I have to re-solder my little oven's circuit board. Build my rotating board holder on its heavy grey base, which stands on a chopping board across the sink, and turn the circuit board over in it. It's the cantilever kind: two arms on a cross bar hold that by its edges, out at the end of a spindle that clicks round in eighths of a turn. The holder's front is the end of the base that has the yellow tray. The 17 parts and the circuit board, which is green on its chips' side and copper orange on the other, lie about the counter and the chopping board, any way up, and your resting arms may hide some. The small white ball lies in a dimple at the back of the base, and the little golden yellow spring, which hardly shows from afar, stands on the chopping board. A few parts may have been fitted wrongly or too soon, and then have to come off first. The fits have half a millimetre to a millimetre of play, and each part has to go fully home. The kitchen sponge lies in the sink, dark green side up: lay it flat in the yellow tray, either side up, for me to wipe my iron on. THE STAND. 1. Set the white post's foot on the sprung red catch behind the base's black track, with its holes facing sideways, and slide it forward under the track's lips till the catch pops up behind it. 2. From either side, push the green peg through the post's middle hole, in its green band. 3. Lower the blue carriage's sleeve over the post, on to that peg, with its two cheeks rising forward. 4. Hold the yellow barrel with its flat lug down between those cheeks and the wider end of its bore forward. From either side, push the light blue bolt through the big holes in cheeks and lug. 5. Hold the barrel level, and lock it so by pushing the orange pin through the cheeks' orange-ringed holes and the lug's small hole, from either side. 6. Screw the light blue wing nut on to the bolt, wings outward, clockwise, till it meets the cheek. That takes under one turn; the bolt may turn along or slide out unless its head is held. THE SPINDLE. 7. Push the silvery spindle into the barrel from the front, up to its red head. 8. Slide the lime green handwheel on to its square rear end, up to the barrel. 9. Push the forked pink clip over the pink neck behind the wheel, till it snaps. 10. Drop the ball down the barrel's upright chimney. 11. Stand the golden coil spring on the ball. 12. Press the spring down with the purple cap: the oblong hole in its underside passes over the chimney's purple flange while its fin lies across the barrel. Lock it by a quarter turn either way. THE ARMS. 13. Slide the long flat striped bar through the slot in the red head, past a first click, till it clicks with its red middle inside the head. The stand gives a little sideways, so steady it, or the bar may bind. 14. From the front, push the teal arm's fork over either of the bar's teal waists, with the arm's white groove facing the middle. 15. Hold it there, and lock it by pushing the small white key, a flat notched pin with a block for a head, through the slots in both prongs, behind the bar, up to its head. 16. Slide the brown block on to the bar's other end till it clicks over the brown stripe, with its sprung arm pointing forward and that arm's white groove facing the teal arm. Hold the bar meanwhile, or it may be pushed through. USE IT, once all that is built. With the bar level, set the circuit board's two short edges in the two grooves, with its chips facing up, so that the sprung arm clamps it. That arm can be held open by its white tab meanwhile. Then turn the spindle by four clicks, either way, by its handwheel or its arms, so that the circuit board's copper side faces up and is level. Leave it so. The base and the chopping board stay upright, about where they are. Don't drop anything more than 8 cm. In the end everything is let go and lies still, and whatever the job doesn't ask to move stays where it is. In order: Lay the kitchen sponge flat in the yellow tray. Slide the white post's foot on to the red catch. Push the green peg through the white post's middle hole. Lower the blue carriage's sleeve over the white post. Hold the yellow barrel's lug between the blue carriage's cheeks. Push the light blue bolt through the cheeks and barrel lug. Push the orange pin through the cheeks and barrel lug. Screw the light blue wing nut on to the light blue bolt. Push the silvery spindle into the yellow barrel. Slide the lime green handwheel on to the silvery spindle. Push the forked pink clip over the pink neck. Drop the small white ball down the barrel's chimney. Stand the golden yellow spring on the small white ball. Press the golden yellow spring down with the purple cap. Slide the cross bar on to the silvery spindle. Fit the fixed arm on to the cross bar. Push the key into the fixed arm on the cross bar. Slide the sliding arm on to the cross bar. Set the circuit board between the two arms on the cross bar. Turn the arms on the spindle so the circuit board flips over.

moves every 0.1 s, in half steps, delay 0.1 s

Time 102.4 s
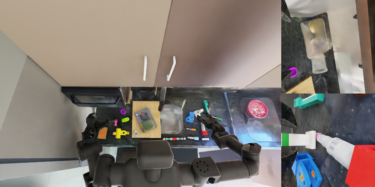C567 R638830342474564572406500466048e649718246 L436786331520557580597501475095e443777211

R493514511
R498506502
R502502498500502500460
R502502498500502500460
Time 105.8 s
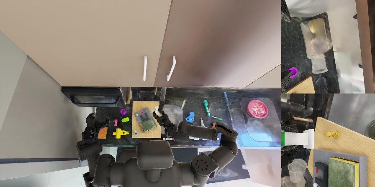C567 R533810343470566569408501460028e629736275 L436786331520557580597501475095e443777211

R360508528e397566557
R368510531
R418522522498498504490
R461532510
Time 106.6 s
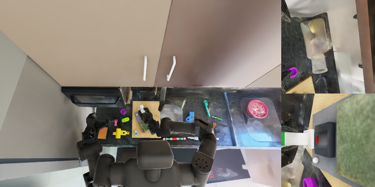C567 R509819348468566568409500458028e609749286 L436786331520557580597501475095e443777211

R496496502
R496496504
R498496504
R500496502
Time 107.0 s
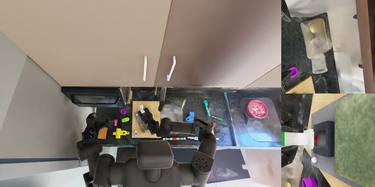C567 R509820348468566568409499459028e609749285 L436786331520557580597501475095e443777211

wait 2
R500502500
R500506500
R500508498
R500510498
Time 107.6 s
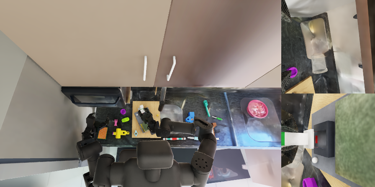C567 R509820349468565569409499459028e609749285 L436786331520557580597501475095e443777211

R500510496502498500490
R500510496
R501512494
R502510496
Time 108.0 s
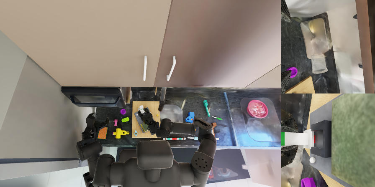C567 R509821348468564569409499458028e609750285 L436786331520557580597501475095e443777211

R502508496
R500506498
R500506496
R502506496
R502506496
R502506496
R500500500
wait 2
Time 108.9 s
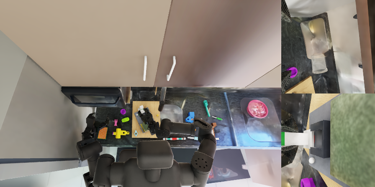C567 R509822348468564569409499458028e609750285 L436786331520557580597501475095e443777211

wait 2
R502502496
R503502494
R503502492
R505504489
R505504491
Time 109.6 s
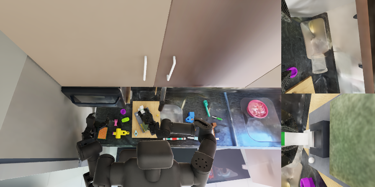C567 R509822348468564569409500458028e609750284 L436786331520557580597501475095e443777211

R505504489
R505504489
R505504489
R505504489
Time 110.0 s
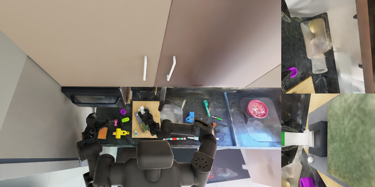C567 R510822346468564569409500458028e610750284 L436786331520557580597501475095e443777211

R505504489
R507504489
R507504487
R507504487
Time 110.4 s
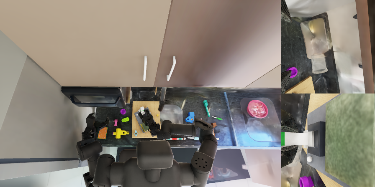C567 R510822345468564569409500458028e611750283 L436786331520557580597501475095e443777211

R505504489
R505504489
R505502489
R507502489
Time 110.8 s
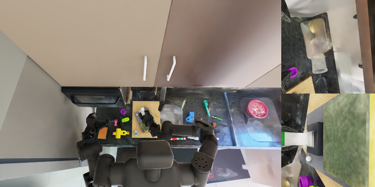C567 R511822344468564569409500458028e611750283 L436786331520557580597501475095e443777211

R507502489
R505502489
R505502489
R505502489
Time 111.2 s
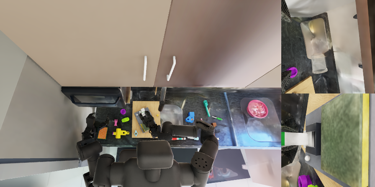C567 R512822342468564569409500458028e612750282 L436786331520557580597501475095e443777211

R505502489
R505502491
R505502489
R505502491
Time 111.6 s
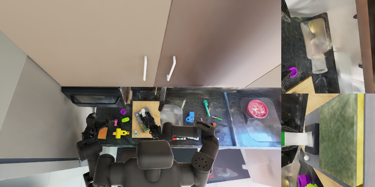C567 R512822341468564569409500458028e613750281 L436786331520557580597501475095e443777211

R505502491
R505502489
R505502489
R505502489
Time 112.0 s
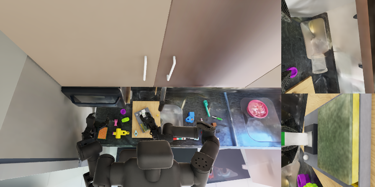C567 R513822339468564569409500458028e614750281 L436786331520557580597501475095e443777211

R505502489
R505502489
R505502489
R505502489
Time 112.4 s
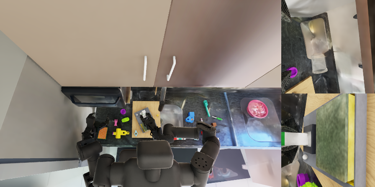C567 R513822338468564569409500458028e615750280 L436786331520557580597501475095e443777211

R505502489
R505502489
R505502489
R505502489
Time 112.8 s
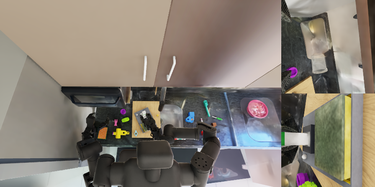C567 R514821337468564569409500458028e615750279 L436786331520557580597501475095e443777211

R505502489
R507502487
R505502487
R505502491
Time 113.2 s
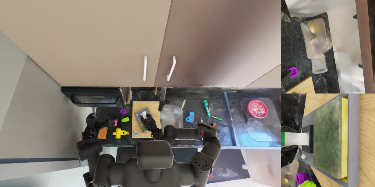C567 R515821336468564569409500458028e616750279 L436786331520557580597501475095e443777211

R500500500
hold
hold
hold
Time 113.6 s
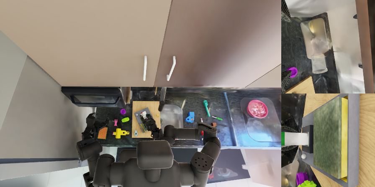C567 R515822336468564569409499458028e616750279 L436786331520557580597501475095e443777211

hold
R500500500500500500514
R500500500500500500512
R500500498500500500510
hold
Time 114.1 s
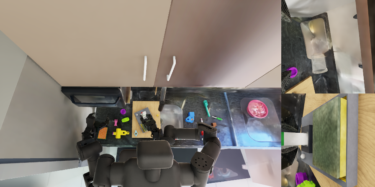C567 R515822335468565569409500458038e616750279 L436786331520557580597501475095e443777211

hold
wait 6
R507488487
R512476475
R527470467498498498500
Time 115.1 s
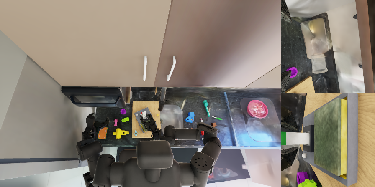C567 R515819333468564569409499458038e618749278 L436786331520557580597501475095e443777211

R537468464497494494500
R578484480488484481500
R614500495477474472500
R641496520479476468500
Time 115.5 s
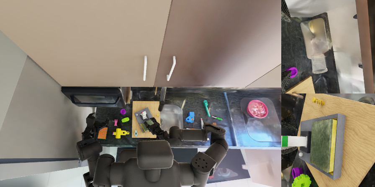C567 R528818325467576557416503446038e627739276 L436786331520557580597501475095e443777211

R643492526481476468500
R639494524479476470500e540432480
R642494528479480470500e528448481
R639494524481484474500
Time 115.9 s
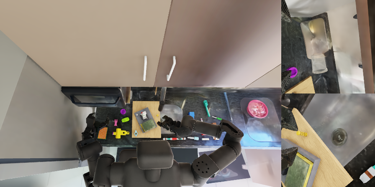C567 R555819326476590536429509430038e637724273 L436786331520557580597501475095e443777211

R637496520481484476500
R641496520481486476496
R639496518482486478500
R636498516484488480500
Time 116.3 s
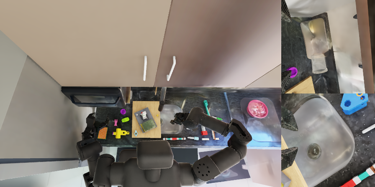C567 R582820328487597520441509420036e640717271 L436786331520557580597501475095e443777211

R636500512484490482500
R636500510484490483500
R638502508484492485500e514492475
R636502508487494487500e513496473
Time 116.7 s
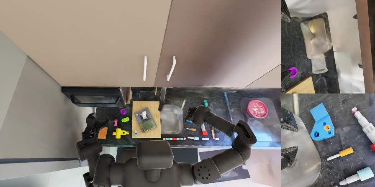C567 R609820330498600508450506414035e642713267 L436786331520557580597501475095e443777211

R635508501487494489500
R637510498489494489500
R639508502491496489500
R639508502491496491495
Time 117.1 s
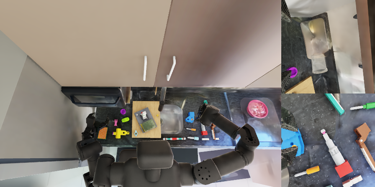C567 R635822331505600500456502410035e644713264 L436786331520557580597501475095e443777211

R639508502493494491495
R641510500493494491500
R638512496493494493500
R638516494495494490500
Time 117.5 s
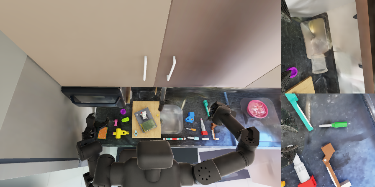C567 R661824332509599496462500408031e644714264 L436786331520557580597501475095e443777211

R638518492497492490500
R608516493497492492500
R586512491497496492500
R542508498
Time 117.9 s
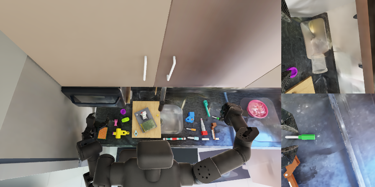C567 R683827331515599495467500405031e642717267 L436786331520557580597501475095e443777211

R516504498
hold
hold
hold
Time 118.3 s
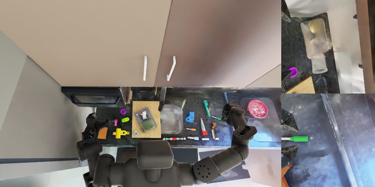C567 R685827331516599494467500406031e641719269 L436786331520557580597501475095e443777211

hold
R500524500
R502548500
R502552496
R504546496
R504536498
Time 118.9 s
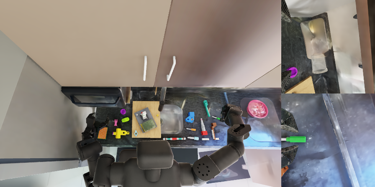C567 R686836331516599495467500406031e637724273 L436786331520557580597501475095e443777211

R504530496
R502518498
R500508498
R498500500500500502470
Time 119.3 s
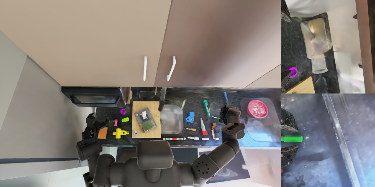C567 R686840330516599494467500406031e634729275 L436786331520557580597501475095e443777211

R500498500500500502470
R502500500500500500479
R500500500500500500487
R500500500500500500487
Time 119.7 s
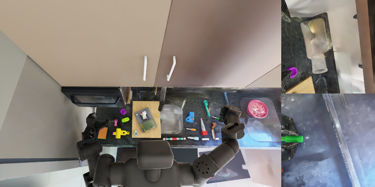C567 R686840330515599495467500406014e634728274 L436786331520557580597501475095e443777211

R500500500500500500487
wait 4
R500478500
R500456500
R482440504509500507490
R462438504516498515490
